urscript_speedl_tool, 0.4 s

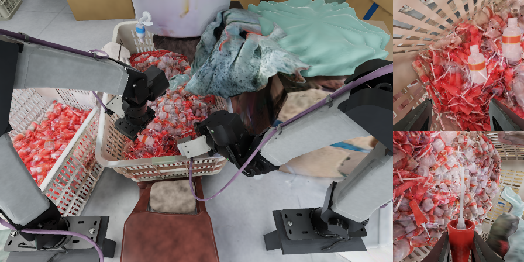R 22 499 355, -47 51 73, -36 -86 37, 18. L -176 525 359, -23 96 18, 52 -4 86, 49. Camera 912, 3 82 56, 100 -3 0

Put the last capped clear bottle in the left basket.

speedl(in_tool([-0.006, -0.007, -0.032, -0.02, 0.03, -0.11]), a=5) # right
rq_move(255) # right
speedl(in_tool([-0.058, 0.023, 0.069, -0.02, 0.06, -0.21]), a=5) # left
rq_move(113) # left
